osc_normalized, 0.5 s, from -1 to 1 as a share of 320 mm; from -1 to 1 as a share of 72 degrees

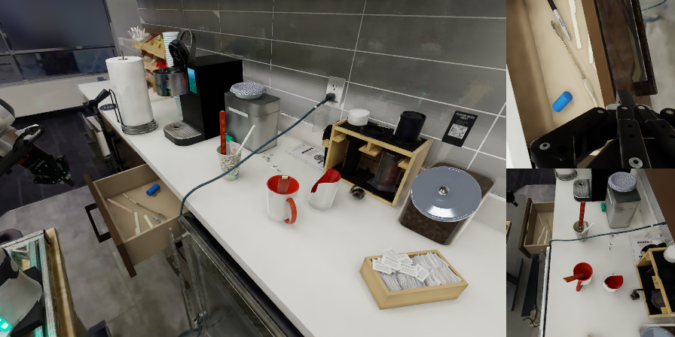R 182 340 211, 50 -29 -81, -80 21 -57, 0. Camera 245 -581 722, 52 65 -55, 78 -62 1

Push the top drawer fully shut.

[-0.068, -0.101, -0.271, -0.045, 0.026, 0.079, 1.00]
